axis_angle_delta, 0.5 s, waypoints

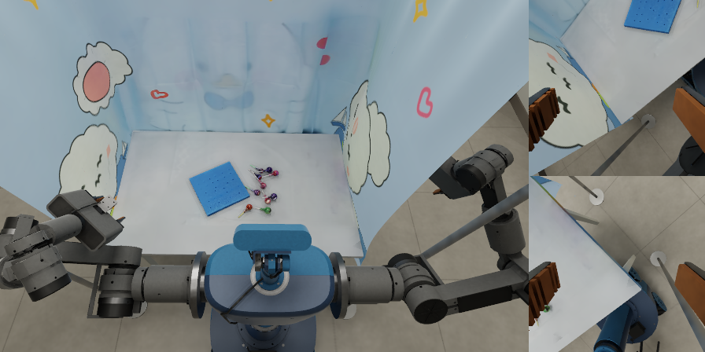R 300 -494 382, 30 1 -95, -67 -71 -22, 68. L 160 407 479, 57 0 -82, -58 -70 -41, 68. Camera -174 26 1229, 50 -2 -86, 0 -100 2

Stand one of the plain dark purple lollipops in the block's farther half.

right position: 0.0 0.0 0.0
left position: 13.9 -10.8 -2.4; rotation: -0.20 0.68 -0.71 15.7
